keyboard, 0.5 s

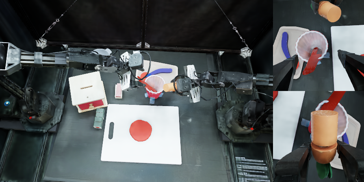R 171 791 402, -64 73 23, -16 -42 89, 39. L 31 735 418, 75 65 9, 5 9 -99, 63. Camera 958, 1 90 43, 100 -1 0

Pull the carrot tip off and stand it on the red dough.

R> a8 r10 s3 k5 e5 j6 x39 L> d22 r10 s22 k2 l4 x1
